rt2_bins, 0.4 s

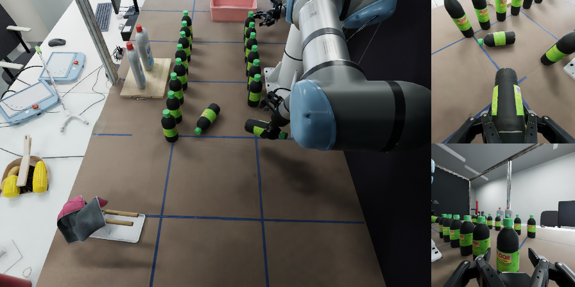R 165 -449 119, 85 52 -4, 52 -85 0, 88. L 181 458 132, 27 -20 -94, -60 -80 0, 66. Camera 381 1143 993, 2 -58 -81, -100 -2 0

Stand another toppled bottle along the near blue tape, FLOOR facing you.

0 128 128 128 128 128 128 0 124 114 113 151 148 106 182
